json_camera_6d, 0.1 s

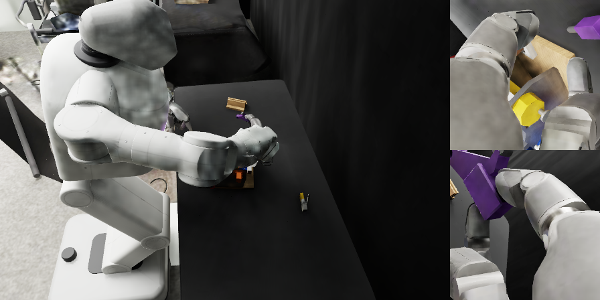R 86 -115 1238, -46 -68 58, -19 -56 -81, 15, tips -42 -83 194, -41 -106 195, -24 -78 97, -5 -82 91, 16 -87 80. L -186 -48 1429, 5 99 11, 92 -9 37, 34, tips -47 73 197, -45 115 197, -25 77 99, -5 79 94, 14 83 85. Camera 1058, 0 -69 -73
{"right": {"position": [0.086, -0.115, 1.238], "rotation": [-0.869, 0.480, -0.122, -0.195, -0.558, -0.807], "gripper": 0.015, "thumb": [-0.042, -0.083, 0.194], "index": [-0.041, -0.106, 0.195], "middle": [-0.024, -0.078, 0.097], "ring": [-0.005, -0.082, 0.091], "little": [0.016, -0.087, 0.080]}, "left": {"position": [-0.186, -0.048, 1.429], "rotation": [-0.379, -0.084, 0.922, 0.924, -0.089, 0.372], "gripper": 0.034, "thumb": [-0.047, 0.073, 0.197], "index": [-0.045, 0.115, 0.197], "middle": [-0.025, 0.077, 0.099], "ring": [-0.005, 0.079, 0.094], "little": [0.014, 0.083, 0.085]}}

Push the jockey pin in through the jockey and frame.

{"right": {"position": [0.089, -0.113, 1.242], "rotation": [-0.809, 0.581, -0.090, -0.323, -0.566, -0.759], "gripper": 0.000, "thumb": [-0.042, -0.083, 0.194], "index": [-0.041, -0.106, 0.195], "middle": [-0.024, -0.078, 0.097], "ring": [-0.005, -0.082, 0.091], "little": [0.016, -0.087, 0.080]}, "left": {"position": [-0.187, -0.048, 1.430], "rotation": [-0.379, -0.083, 0.922, 0.924, -0.090, 0.372], "gripper": 0.037, "thumb": [-0.047, 0.073, 0.197], "index": [-0.045, 0.115, 0.197], "middle": [-0.025, 0.077, 0.099], "ring": [-0.005, 0.079, 0.094], "little": [0.014, 0.083, 0.085]}}
